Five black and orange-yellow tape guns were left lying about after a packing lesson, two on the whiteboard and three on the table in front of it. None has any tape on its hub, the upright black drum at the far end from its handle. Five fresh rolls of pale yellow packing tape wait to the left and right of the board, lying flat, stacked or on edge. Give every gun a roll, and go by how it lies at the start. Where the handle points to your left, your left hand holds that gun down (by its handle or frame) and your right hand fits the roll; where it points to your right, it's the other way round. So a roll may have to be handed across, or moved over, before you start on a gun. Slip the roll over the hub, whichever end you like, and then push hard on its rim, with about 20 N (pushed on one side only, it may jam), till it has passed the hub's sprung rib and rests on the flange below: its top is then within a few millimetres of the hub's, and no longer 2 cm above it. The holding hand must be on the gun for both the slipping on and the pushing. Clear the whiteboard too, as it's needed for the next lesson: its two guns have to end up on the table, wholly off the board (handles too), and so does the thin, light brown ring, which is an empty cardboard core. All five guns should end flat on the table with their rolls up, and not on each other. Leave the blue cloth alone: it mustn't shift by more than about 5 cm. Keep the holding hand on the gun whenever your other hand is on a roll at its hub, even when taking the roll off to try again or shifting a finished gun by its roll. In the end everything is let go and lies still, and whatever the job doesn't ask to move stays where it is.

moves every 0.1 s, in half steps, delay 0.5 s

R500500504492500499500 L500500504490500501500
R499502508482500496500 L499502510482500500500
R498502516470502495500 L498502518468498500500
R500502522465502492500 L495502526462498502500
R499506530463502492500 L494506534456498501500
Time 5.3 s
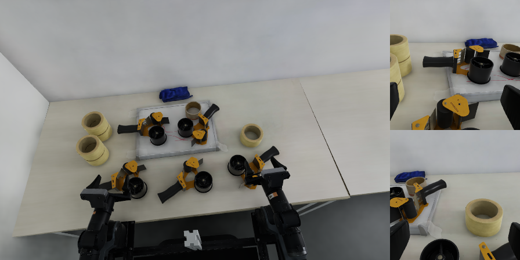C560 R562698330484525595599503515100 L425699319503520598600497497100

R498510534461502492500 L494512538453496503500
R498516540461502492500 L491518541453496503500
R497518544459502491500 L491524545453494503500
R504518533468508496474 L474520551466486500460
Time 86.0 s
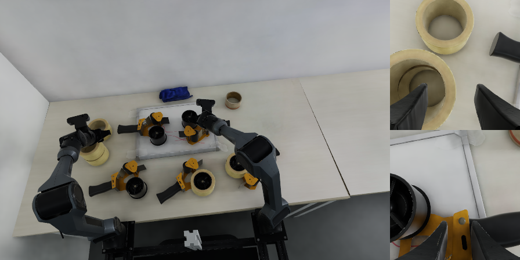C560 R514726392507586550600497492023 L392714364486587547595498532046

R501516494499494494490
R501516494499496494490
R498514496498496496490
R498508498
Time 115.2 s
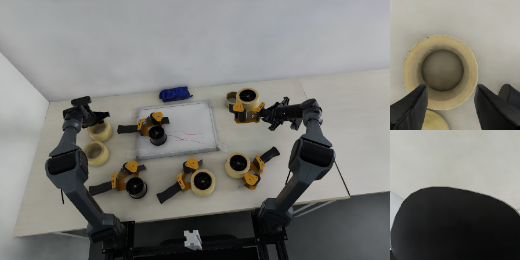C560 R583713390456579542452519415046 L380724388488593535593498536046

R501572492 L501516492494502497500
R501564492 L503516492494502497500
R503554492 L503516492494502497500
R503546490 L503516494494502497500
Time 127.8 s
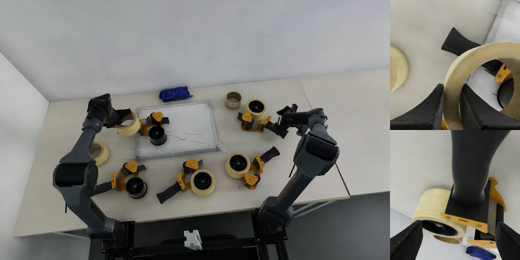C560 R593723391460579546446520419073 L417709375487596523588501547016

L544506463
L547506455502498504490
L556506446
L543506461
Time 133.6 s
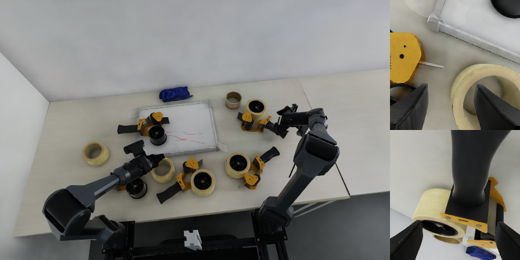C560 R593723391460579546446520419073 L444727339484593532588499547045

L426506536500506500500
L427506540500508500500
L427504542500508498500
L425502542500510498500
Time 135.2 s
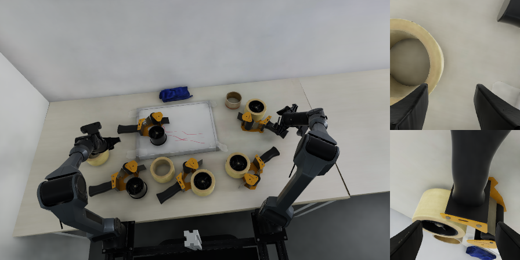C560 R593723391460579546446520419073 L398729359488594532593500536045

L485502508
L487500509498502496500
L491500505
hold
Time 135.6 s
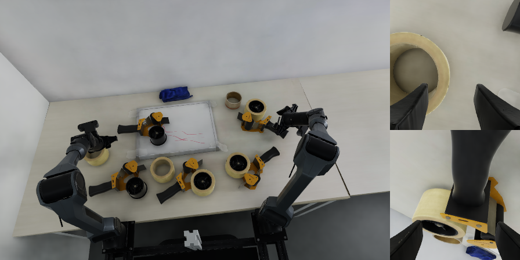C560 R593723391460579546446520419073 L395729361488594533594500534045

hold
hold
hold
L500524502
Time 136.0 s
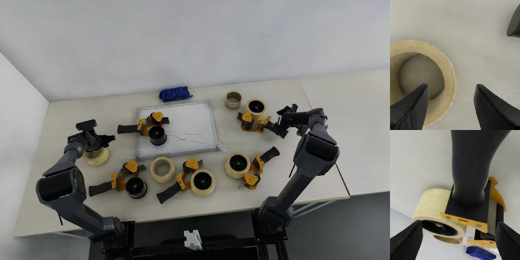C560 R593723391460579546446520419073 L392729362489594533595499532045

L500548502500498500500
L500564502
L500570500
L500548500
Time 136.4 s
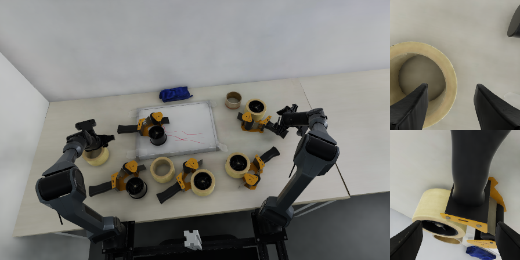C560 R593723391460579546446520419073 L392729362490594532595499532045

L500524502
L500506502
hold
L502502498502500500460
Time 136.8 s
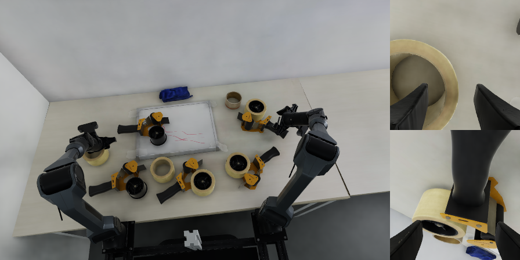C560 R593723391460579546446520419073 L392738363490594531594499533045

L502502498502500500460
L500502498502500500470
L500502498500500500484
L500502498500500500484
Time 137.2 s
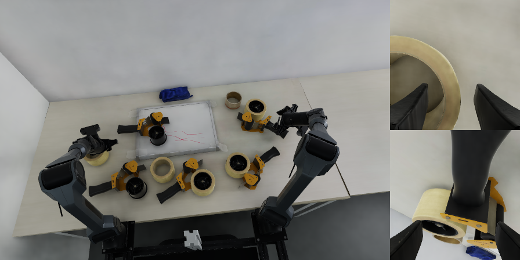C560 R593723391460579546446520419073 L392741363490594532594499533045

L502502498500500500484
L500486498
L500470498
L500446498
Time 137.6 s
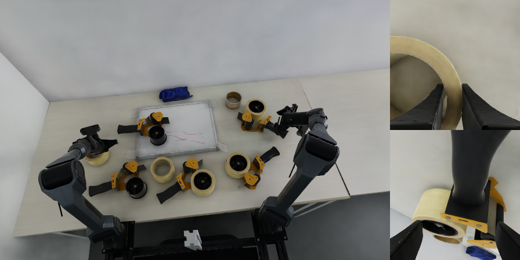C560 R593723391460579546446520419073 L392741363490594532595499533017

L500420502
L495408509
L492406513506500505490
L493430511506500505490
L493454509
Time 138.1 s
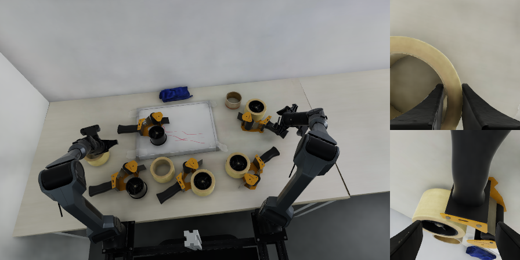C560 R593723391460579546446520419073 L393740361491595530594498533017

L495470509
L495472509504502504490
L495472511504502504490
L495472511506502505490
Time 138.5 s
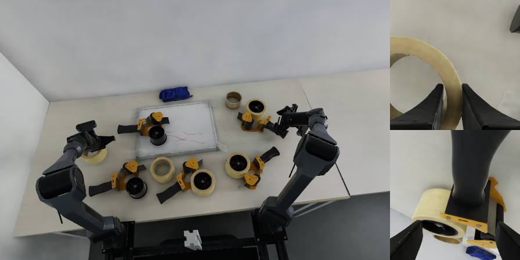C560 R593723391460579546446520419073 L393729361492595531594497534017

L495476509506502505490
L497486506
L500494504
hold
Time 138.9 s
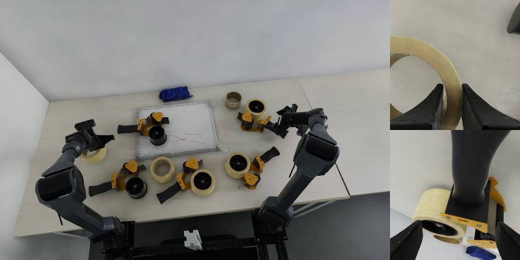C560 R593723391460579546446520419073 L393728361492595530594498534017

hold
hold
hold
L514474502500504500490
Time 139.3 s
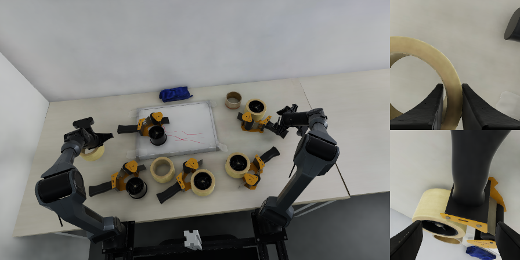C560 R593723391460579546446520419073 L392726363490594532594499533017

L526448503500508500490
L556424506500516500490
L578416507500522500490
L588438506498526500490
L588464504498526500490
L586482504498526500490
L556492502498516500490
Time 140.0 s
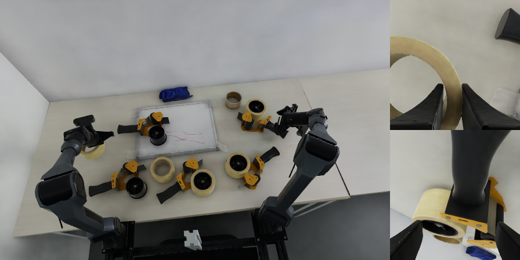C560 R593723391460579546446520419073 L396719363491594533596499529017

L558494504500518500490
L566496507500520500490
L581498509500524500490
L560500507500518500490
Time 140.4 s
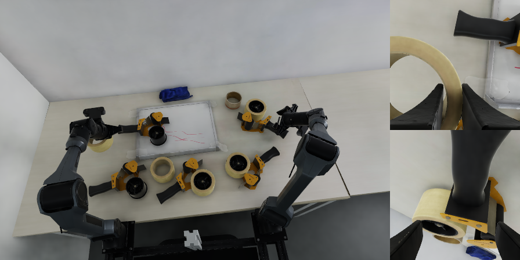C560 R593723391460579546446520419073 L411710365496594534599499514017

L560504507498518500490
L568506508498520500490
L581508509498524500490
L560510507498518500490
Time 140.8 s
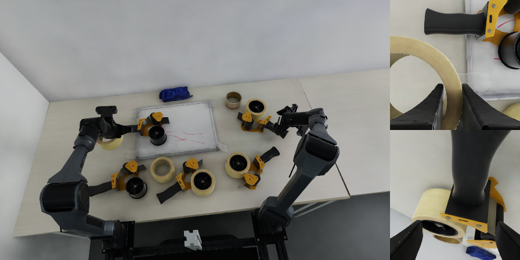C560 R593723391460579546446520419073 L422709366500594534600499502017

L560510507496518500490
L568510508496518500490
L583510509498522500490
L562510505498516500490
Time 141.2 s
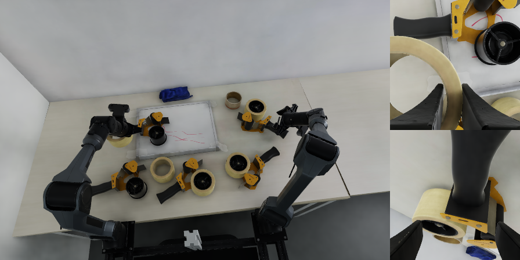C560 R593723391460579546446520419073 L433708367504594535600499490017

L562510507498516500490
L568510508496518500490
L583508509496522500490
L562510505496516500490
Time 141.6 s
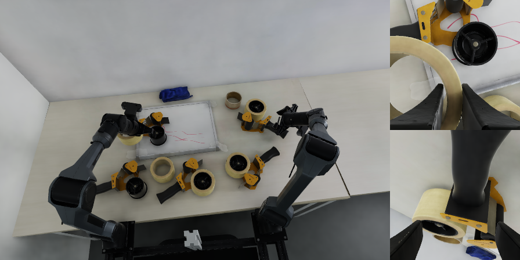C560 R593723391460579546446520419073 L444708368508594534598499479017

L562510505498514500490
L570510506498516500490
L586508508496520500490
L562508505496514500490
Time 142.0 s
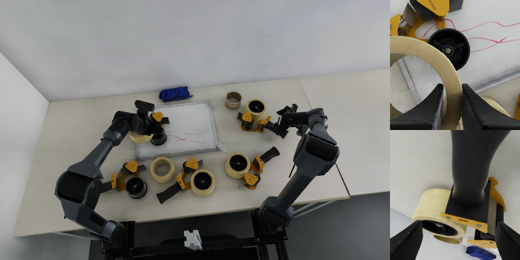C560 R593723391460579546446520419073 L456708369511594533595499469017

L560510505496514500490
L568510506496514500490
L584508505498516500490
L564508503498512500490
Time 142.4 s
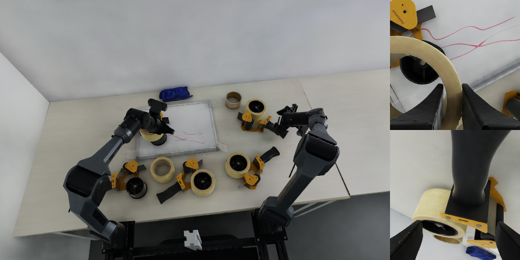C560 R593723391460579546446520419073 L467708370514594532592499460017

L564512503498512500490
L568516506496512500490
L582518507496514502490
L560516503496512502490
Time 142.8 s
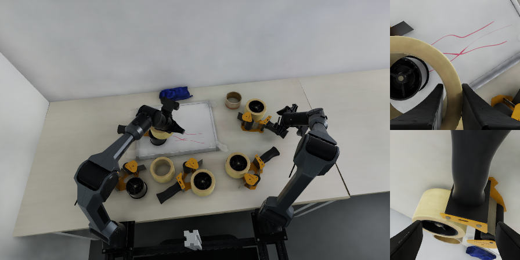C560 R593723391460579546446520419073 L478708371517594530588499452017

L550534502496510500490
L546554503498508500490
L554568506498508500490
L554578506500508498490
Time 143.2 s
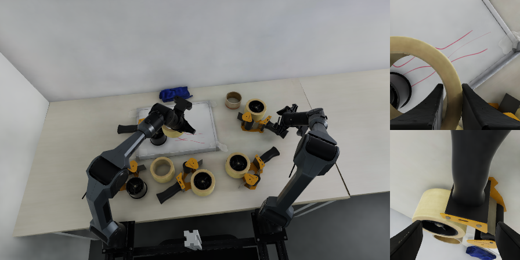C560 R593723391460579546446520419073 L490709373519594529584499446017

L545578507500506498490
L533574508
L520554504
L510548501
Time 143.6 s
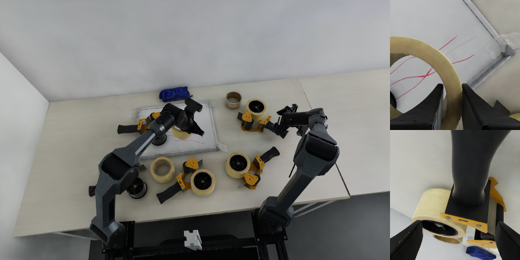C560 R593723391460579546446520419073 L497715372519595526581499442017

L506544501
L504546500
L504544498
L502536498
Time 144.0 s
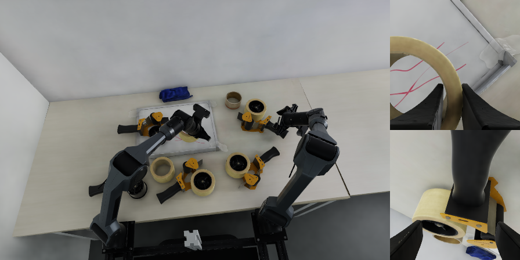C560 R593723391460579546446520419073 L503726373520595526579500439017

L502530498
L502528498
L502530498
L502532498
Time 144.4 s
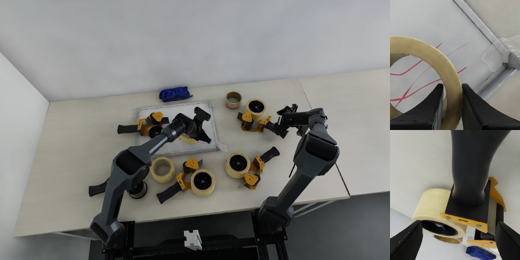C560 R593723391460579546446520419073 L504731373520594526580500439017

L502532498
L502526498
L502520496
L502514496
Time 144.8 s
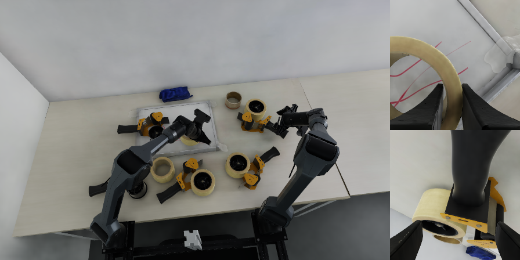C560 R593723391460579546446520419073 L504734373520594526580500439017

L502512496
L502512496
L502512496
L502512498
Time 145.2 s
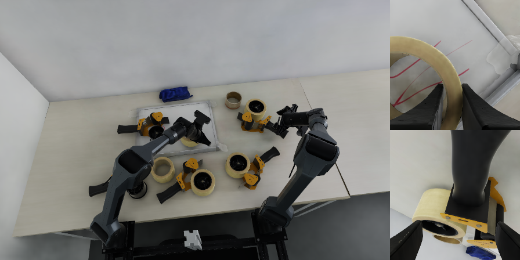C560 R593723391460579546446520419073 L504736373520594526580500440017

L500508498
L500504500
hold
hold
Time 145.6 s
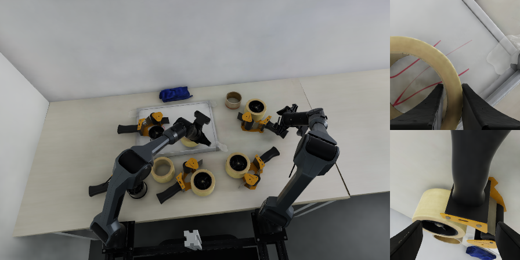C560 R593723391460579546446520419073 L504737373521594526580499440017

hold
R488500499501492494473 L500500502500502500524
R476498497499484488473 L500500502500502500524
R459498491500474480485 L500472502500500500518
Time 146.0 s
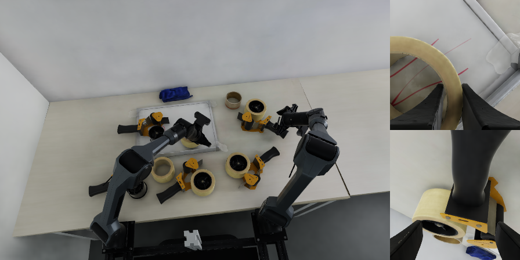C560 R593723391460579546446520419073 L504738373521594525580499439017

R443500490501466474500 L498444500
R440502481501460472500 L482426498494490499534
R440506475501460470500 L466418498488482497534
R443508469503458470500 L444448496480470496519
R443508469503458470500 L428480498475460493500
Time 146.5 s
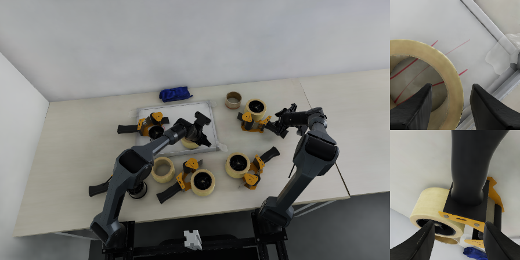C560 R591722390461581544452522415047 L505737373522594526579499438039

R443508467505458470500 L417502491473456493500
R445508468506458468500 L414514480471456493500
R445508468506458468500 L415514472471456491500
R447508470507458471500 L417512473471456491500
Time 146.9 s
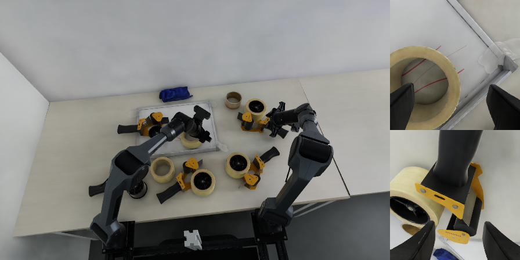C560 R580721387464586536475528407047 L502724374522594526582496443073

R447506470507458471500 L419510473473454489500
R447506472507458471500 L418508475473454489500
R448506476509458471500 L420508475473454487500
R448506478509456471500 L422508477475454487500
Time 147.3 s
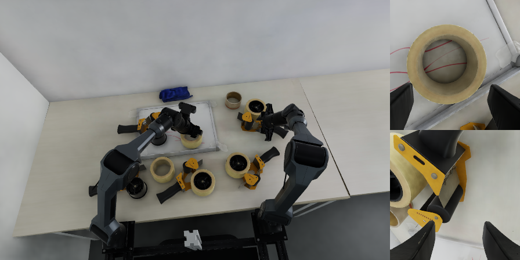C560 R571722382470590531502533405047 L490724373522596519593485465073

R447506484511456473500 L424508477475454487500
R447504488511456473500 L428508480475454487500
R445504492511456473500 L429508484475456485500
R444504496513458473500 L433508488475456485500
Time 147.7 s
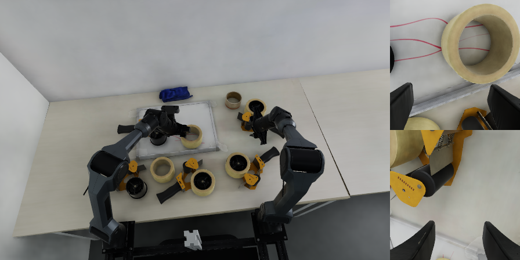C560 R562722377477593528528534410047 L478724370525596513597476491073

R443504502513458473500 L435508491475456485500
R441502505515458475500 L437508491475456485500
R440502511515458475500 L440508495476456483500
R438502517515458475500 L442508499476456483500
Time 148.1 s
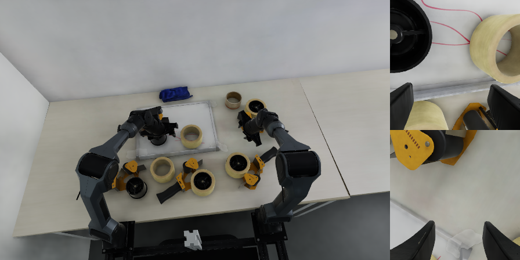C560 R553722374484595528554532422047 L466724369529595510593469518073

R435502523517460476500 L443506504476456483500
R433502527517460476500 L445508508474456481500
R431502526519458476500 L448510514474456481500
R429502526519458476500 L450512519476456479500
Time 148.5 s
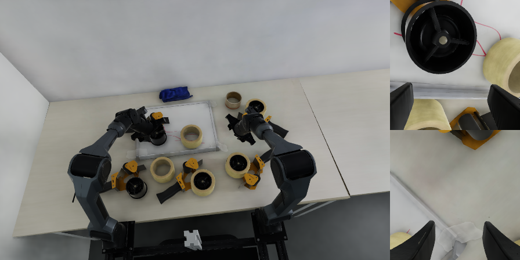C560 R544722374490595531574528439047 L456724371535593510583465543073

R429502526519458476500 L449512520476458479500
R426502528519458478500 L449510522476458477500
R427502526519458478500 L449510522476458477500
R425502524521458478500 L449510522476458477500
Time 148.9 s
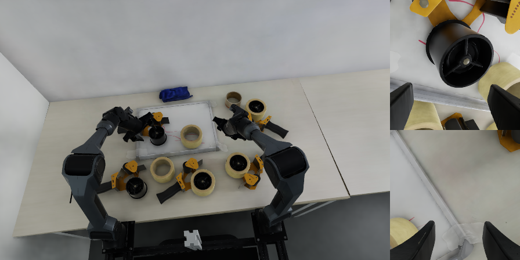C560 R534722377495593537589520460047 L446723375540591512566462565073

R426502518521458478500 L449510520479458475500
R428502512520460480500 L452510517480460478500
R447502506516472486500 L467510508484472482500
R459502503511478491500 L472508503484476484500
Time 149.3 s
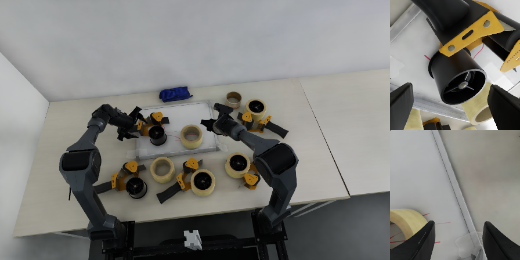C560 R523722381498590545598511483047 L437723382547587515543463582073

R468502502509482493500 L476508499486480484500
R472502503507484495500 L478508498486480484500
R474504501507486495500 L480510496487482487500
R476504501504488496500 L487510494487488489500
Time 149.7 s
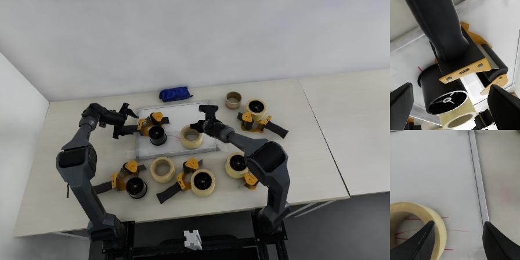C560 R513722383498585553600500504047 L428723387551584521519465592073

R482504500502492498500 L489510495489490489500
R486504500502494500500 L489510493489490489500
R488504501 L487510492489488489500
R488506501 L487508492489488489500
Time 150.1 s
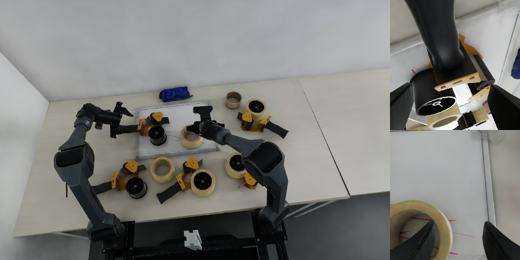C560 R511722383497583556599496511047 L424723389553581524508467594073

R488506499 L491508491489492491500
R490504499 L497510492491496491500
R494504499 L501510490493498493500
L503510488493500493500
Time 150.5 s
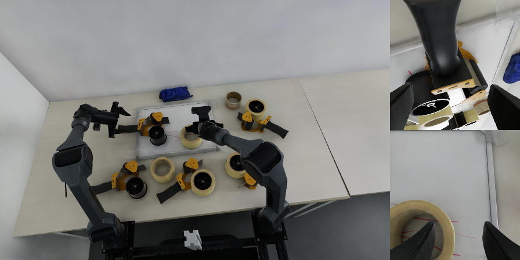C560 R510722384497582557599495512047 L422723390554580526501469595073

L503510488492500495500
L503510488492500495500
L503510488492500495500
L503508490494500495500
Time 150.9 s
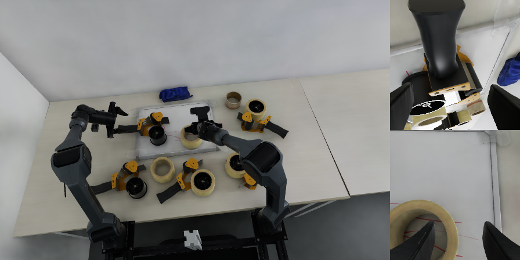C560 R508722383496582557599495514047 L420723390555579527496470595073

L503504494
L502502496
hold
hold
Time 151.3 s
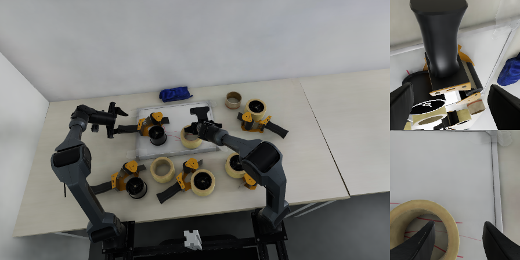C560 R508722384496582557599495514047 L420724389556579526496472596073

hold
hold
hold
R495504489500498498500
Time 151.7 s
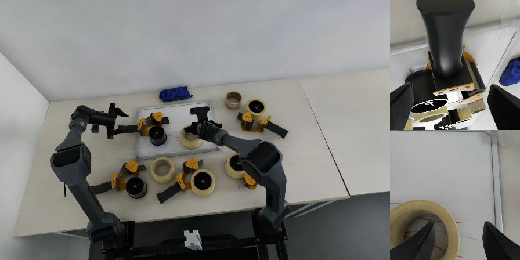C560 R508722384496582557599495514047 L421724389557579525496473596073

R490510481500494498500
R492510483 L511524505
R497506490 L523548511
R500520496 L530570517
R502540496 L538580522
R504538496 L528554519504502504500
R504546496 L524544517506502505500
R502550498 L522544517506502505500
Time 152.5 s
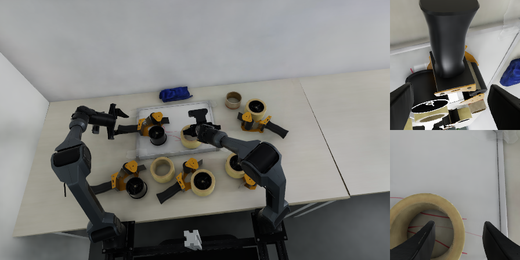C560 R506724381495582557598495517047 L422727388558578523494475597073

R502540498 L517534514506502505500
R504524496 L511522509
R504508496 L503506506
R504504496 L503500506
